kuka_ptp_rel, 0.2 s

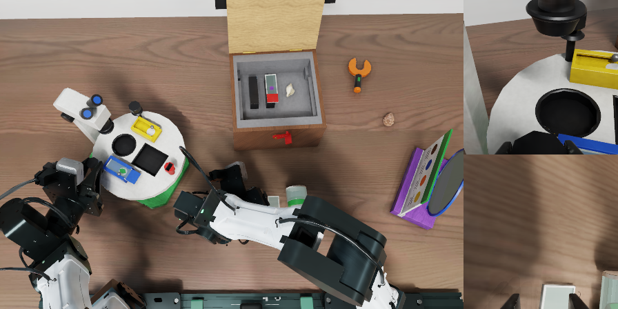R joints 64 118 70 -52 40 47, 241 -21 36, 51 -43 -75, 17 -80 57, 22. L joints 42 61 13 20 56 24, 277 318 164, 93 -27 -26, -27 -96 0, 25. Camera 19 23 914, 35 2 -94, 0 -100 -2

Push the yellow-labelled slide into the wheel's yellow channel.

R: PTP_REL {A1 0.74, A2 -4.33, A3 -3.31, A4 1.17, A5 -2.00, A6 0.71}
R: GRIP(23.8)
L: GRIP(20.6)
